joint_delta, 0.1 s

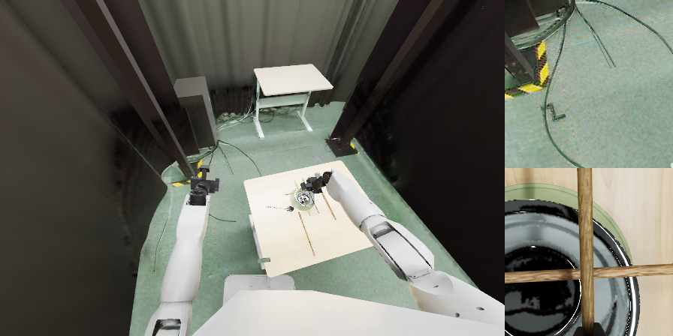R joints -28 -25 33 43 41 21 54, 628 -286 91, 12 35 -93, 95 22 20, 5. L joints -7 8 1 -98 -1 39 0, 590 295 274, 79 10 -61, 0 -99 -15, 89. Torso joints -135. Base. Camera 159 59 999, 57 0 -82, 0 -100 1

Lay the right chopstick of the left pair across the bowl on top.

R500500500500501500495495 L500500500500500500500499 B500500500
